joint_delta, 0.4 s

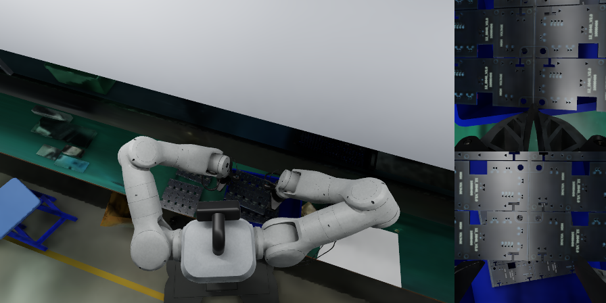R joints -107 40 76 -137 73 27 14, 245 -242 174, 8 18 -98, 91 -42 0, 82. L joints 155 77 -139 -108 -67 29 -23, 334 -54 173, 5 -24 -97, -91 39 -14, 5. Camera -125 -15 1321, 48 -2 -88, -3 -100 1

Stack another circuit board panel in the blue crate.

R510492450505463456503500 L527535479513486507518499
